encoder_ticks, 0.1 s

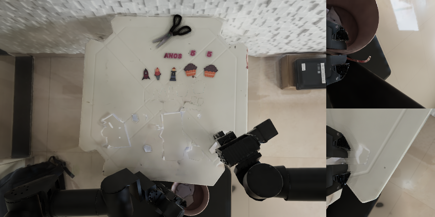R joints -68 -57 105 -146 -156 -62 -71, 257 -166 15, 0 0 -100, -86 -51 0, 12. L joints -20 46 -83 -136 -9 42 -57, 1 -21 -36, -52 -48 -71, -80 57 20, 10. Camera 315 -4 895, 7 6 -100, 2 -100 -5
1272,1394,3247,388,268,1339,1241,12,1820,2574,1098,499,1941,2527,1398,10

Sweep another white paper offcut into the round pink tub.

1251,1420,3279,389,294,1381,1226,12,1820,2574,1098,500,1941,2527,1398,0
